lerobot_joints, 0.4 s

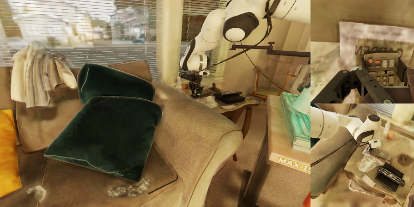R joints 13 79 -47 -86 68 133 61, 580 -302 23, -3 -5 -100, 87 -50 0, 49. Camera 224 786 462, 51 -75 -42, -83 -56 0
{"j1.pos": 13.3, "j2.pos": 79.0, "j3.pos": -47.5, "j4.pos": -86.0, "j5.pos": 67.9, "j6.pos": 133.1, "j7.pos": 61.2, "grip.pos": 56}

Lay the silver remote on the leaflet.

{"j1.pos": 13.6, "j2.pos": 78.7, "j3.pos": -47.6, "j4.pos": -86.4, "j5.pos": 67.8, "j6.pos": 133.1, "j7.pos": 61.8, "grip.pos": 11}
